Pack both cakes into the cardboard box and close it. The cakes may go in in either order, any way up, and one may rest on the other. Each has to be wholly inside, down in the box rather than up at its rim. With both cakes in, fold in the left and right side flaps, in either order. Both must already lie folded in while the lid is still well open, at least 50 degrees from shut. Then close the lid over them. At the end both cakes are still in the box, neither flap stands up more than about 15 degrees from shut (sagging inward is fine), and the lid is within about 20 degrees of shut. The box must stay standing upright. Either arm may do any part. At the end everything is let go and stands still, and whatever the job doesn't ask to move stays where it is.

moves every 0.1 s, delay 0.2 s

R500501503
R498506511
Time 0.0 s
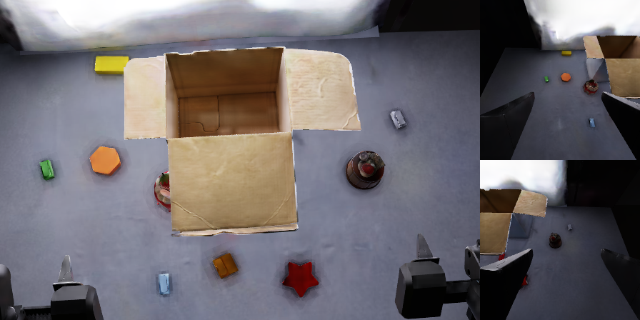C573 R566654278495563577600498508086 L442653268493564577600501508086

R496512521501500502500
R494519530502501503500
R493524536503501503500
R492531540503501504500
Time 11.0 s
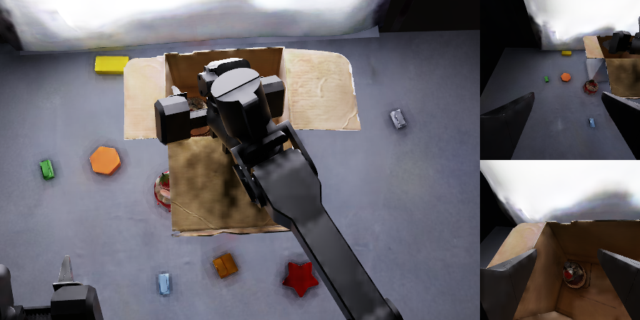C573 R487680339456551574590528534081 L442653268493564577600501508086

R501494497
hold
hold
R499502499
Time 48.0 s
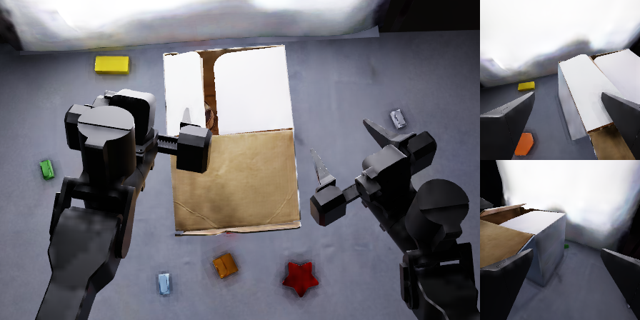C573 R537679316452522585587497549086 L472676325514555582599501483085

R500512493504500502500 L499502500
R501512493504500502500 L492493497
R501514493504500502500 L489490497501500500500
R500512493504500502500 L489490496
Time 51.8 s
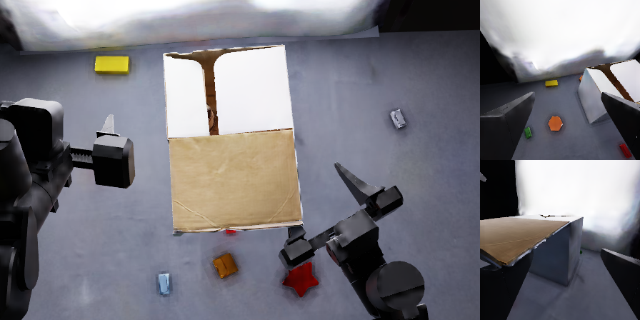C573 R527684302452500588588498548086 L450658315509555583599501489085

R499486506497500498500
R499486506
R499486505498500499500
R498488507497500498500
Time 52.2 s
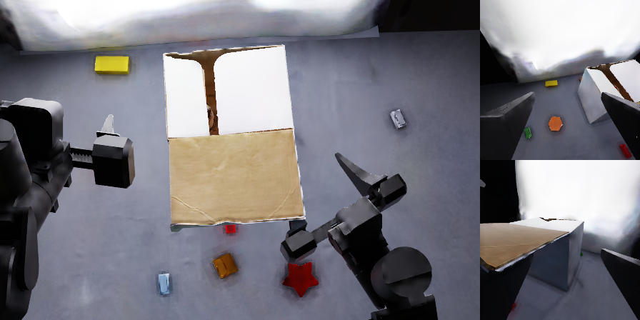C573 R527678304451504587587498550086 L450658315509555583599501489085

R498488509497500498500
R498488509497500498500
R499489508496500498500
R499489509496500498500
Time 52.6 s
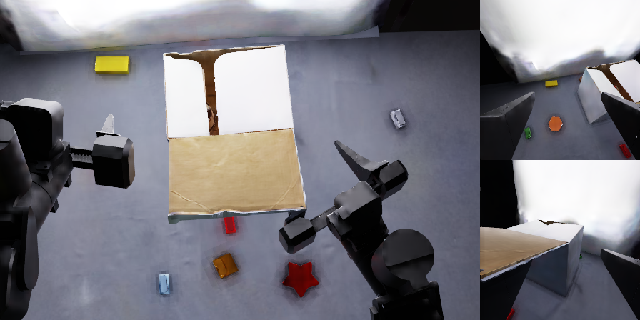C573 R526674308451509587587498550086 L450658315509555583599501489085

R498489510496500498500
R497489511497500498500
R498490510497500498500
R498492511496501497500
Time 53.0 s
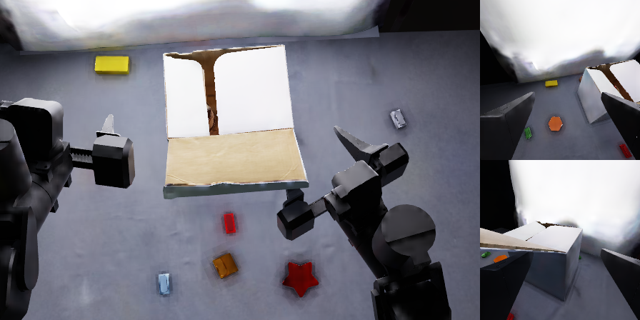C573 R525670312451515586587498550086 L450658315509555583599501489085

R497493512495501497500
R498494513495501497500
R498493512495500498500
R497496513495500497500
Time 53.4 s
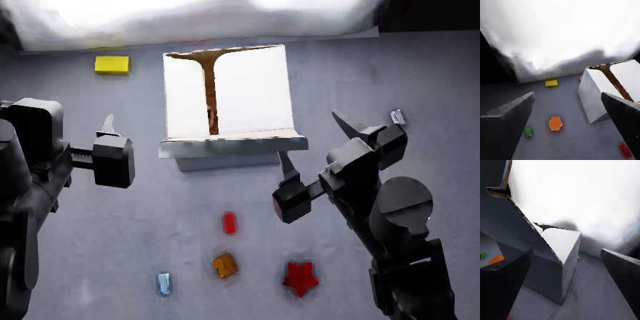C573 R524667317452521585587498549086 L450658315509555583599501488085

R497497514495501497500
R497498514495501497500
R497498512495501497500
R498500513495501497500
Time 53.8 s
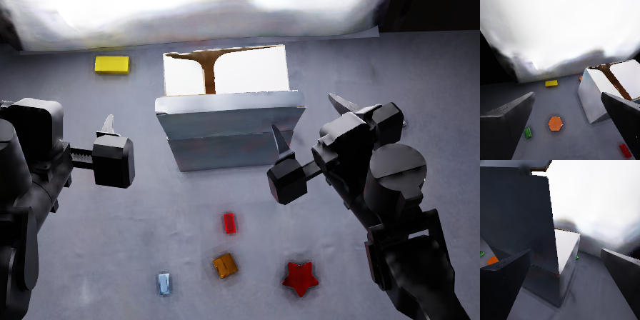C573 R522666322454529584587498549086 L450658315509555583599501488085

R498502514494501497500
R497502515494501497500
R498502513494501497500
R498505512495500497500
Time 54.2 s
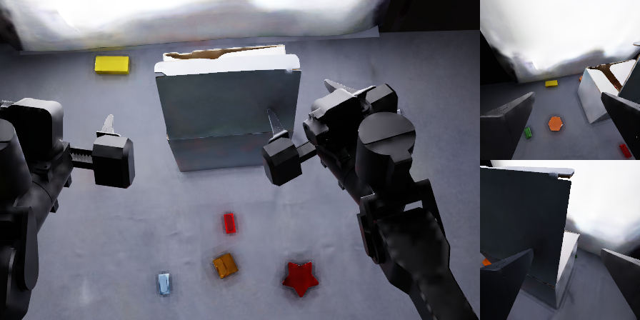C573 R521666328456537582588498548086 L450658315509555583599501488085

R498508511496500498500
R498512511495500498500
R497510509496500498500
R498509508496500498500
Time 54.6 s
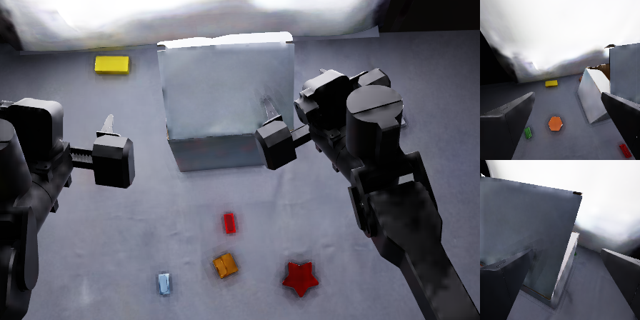C573 R520669333458544579588498548086 L450658315509555583599501488085

R498509507497500498500
R499509507497500498500
R499508506498500498500
R499507505498500499500
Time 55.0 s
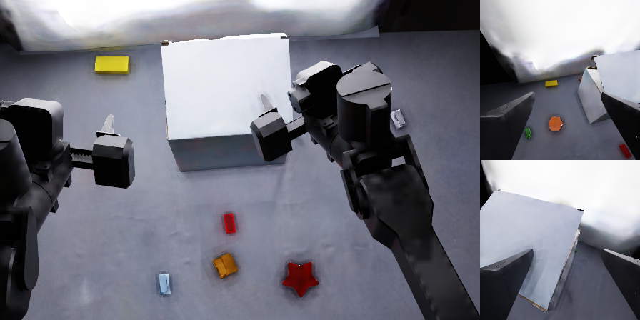C573 R519673336459550577588498548086 L450658315509555583599501488085

R499506504
R499504502
hold
R501495498
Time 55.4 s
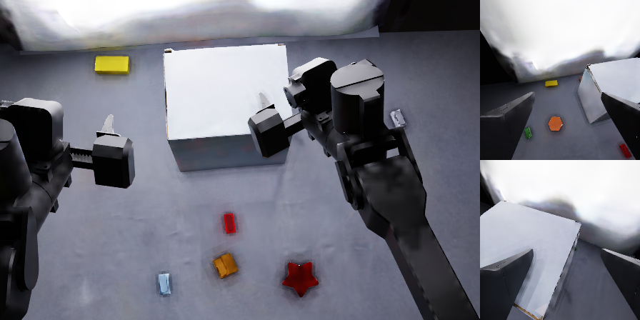C573 R519676337460552576588498548086 L450658315509555583599501488085

R502488496499500499500
R502485495
R502484495
R502487495
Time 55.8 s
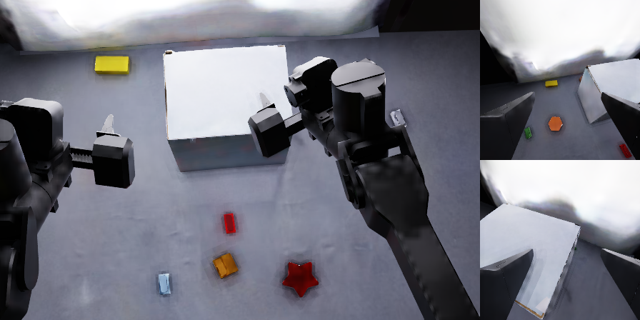C573 R519674337460553575588498548086 L450658315509555583599501488085

R502492497
R500496498
hold
hold
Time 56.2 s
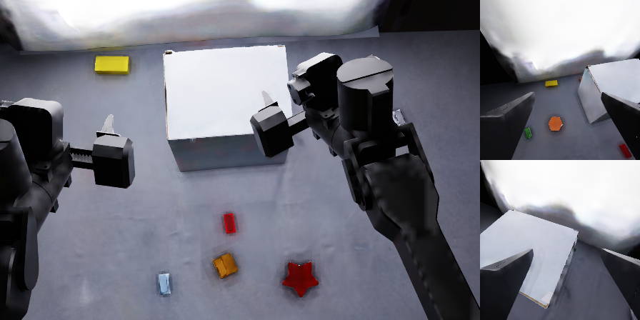C573 R520669335461553575588498548086 L450658315509555583599501488085

hold
R506497496500501500500
R517489485500505500500
R532480472499509500500
R540476461498512500500
R543477455498512500500
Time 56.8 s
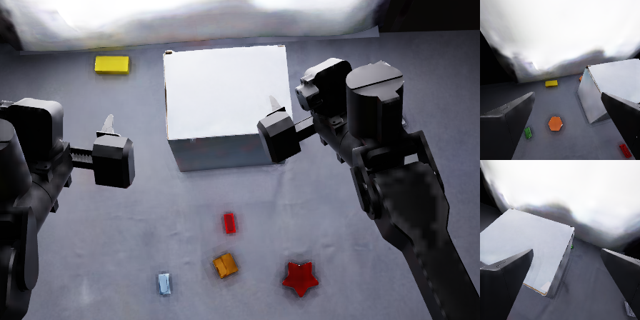C573 R524667331464554576590498544086 L450658315509555583599501488085

R536486459498511500500
R523493472498507500500
R510497488499503500500
R503500498
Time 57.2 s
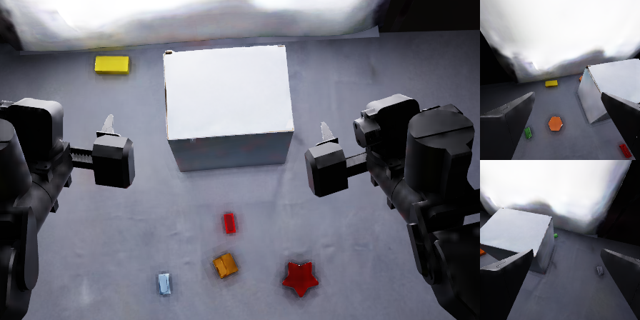C573 R540658316476555580595498530086 L450658315509555583599501488085

hold
hold
hold
hold
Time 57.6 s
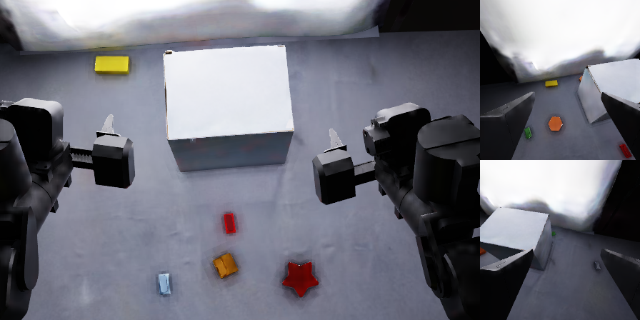C573 R542658315478556580596498528086 L450658315509555583599501488085

hold
hold
hold
hold
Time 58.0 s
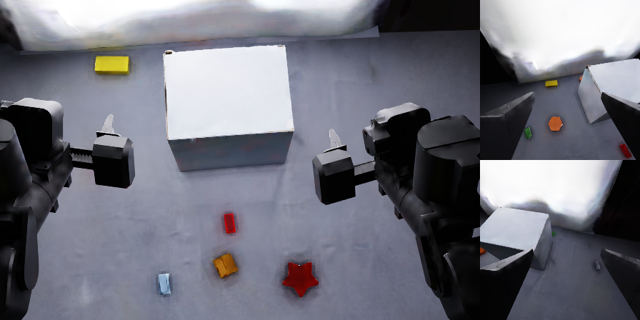C573 R542658315477556580596498528086 L450658315509555583599501488085

hold
hold
hold
hold
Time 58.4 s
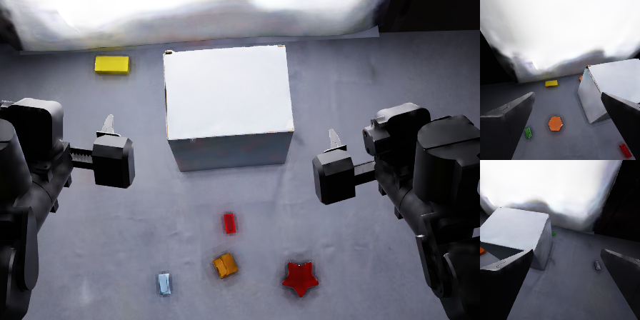C573 R542658315477556580596498528086 L450658315509555583599501488085

hold
hold
hold
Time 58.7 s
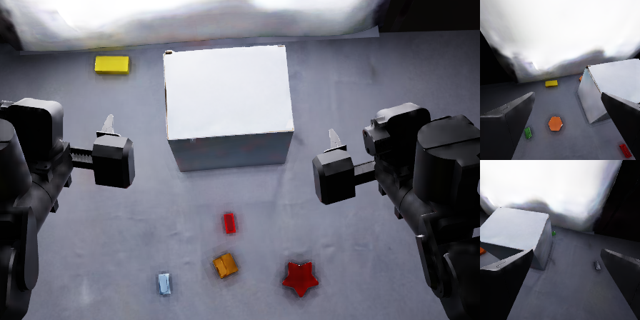C573 R542658315477556580596498528086 L450658315509555583599501488085

hold
hold
hold
hold
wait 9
done
